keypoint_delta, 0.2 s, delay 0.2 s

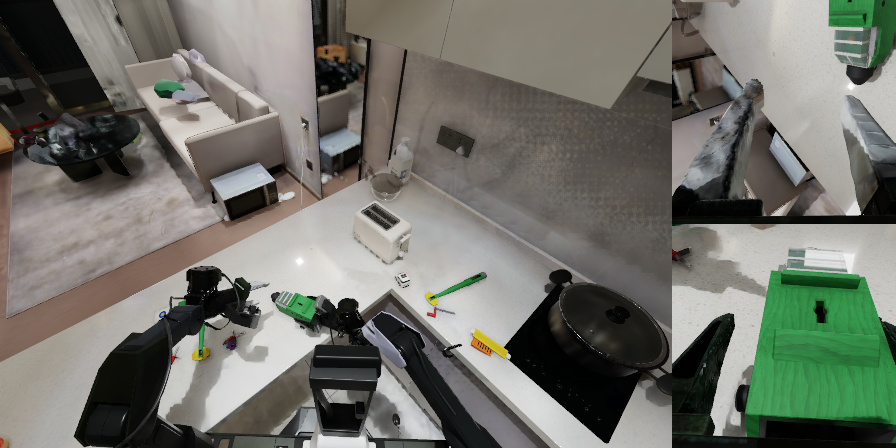R -114 901 466, -90 16 41, 42 -1 91, 82. L -224 718 422, 54 61 58, -35 79 -50, 52. Camera 966, 0 72 70, 100 0 0

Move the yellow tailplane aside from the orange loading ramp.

R510498498498501503506500509 L500500500498504498502496502
